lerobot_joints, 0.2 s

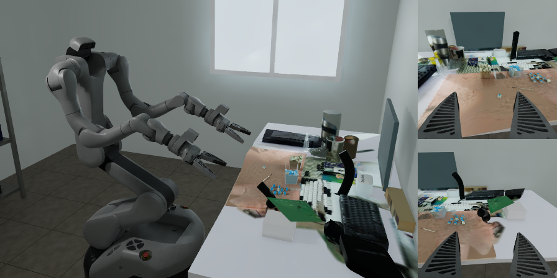R joints -67 0 0 -102 0 -54 0, 517 -226 142, 90 0 -44, 0 -100 -1, 119. L joints 68 1 1 -102 0 54 -1, 514 220 139, 90 -2 -43, -3 -100 -1, 119. Base. Camera 965 -1601 809, -32 88 -34, 94 34 0
{"right_j1.pos": -67.2, "right_j2.pos": 0.5, "right_j3.pos": 0.2, "right_j4.pos": -101.5, "right_j5.pos": 0.3, "right_j6.pos": -54.4, "right_j7.pos": -0.1, "right_grip.pos": 99, "left_j1.pos": 68.1, "left_j2.pos": 0.7, "left_j3.pos": 0.9, "left_j4.pos": -101.9, "left_j5.pos": 0.0, "left_j6.pos": 53.7, "left_j7.pos": -0.9, "left_grip.pos": 99, "forward.pos": 0.0, "left.pos": 0.0, "turn_left.pos": 0.0}

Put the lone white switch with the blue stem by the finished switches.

{"right_j1.pos": -67.2, "right_j2.pos": 0.5, "right_j3.pos": 0.2, "right_j4.pos": -101.5, "right_j5.pos": 0.3, "right_j6.pos": -54.4, "right_j7.pos": -0.1, "right_grip.pos": 99, "left_j1.pos": 68.1, "left_j2.pos": 0.7, "left_j3.pos": 0.9, "left_j4.pos": -101.9, "left_j5.pos": 0.0, "left_j6.pos": 53.7, "left_j7.pos": -0.9, "left_grip.pos": 99, "forward.pos": 8.8, "left.pos": -4.5, "turn_left.pos": 0.0}
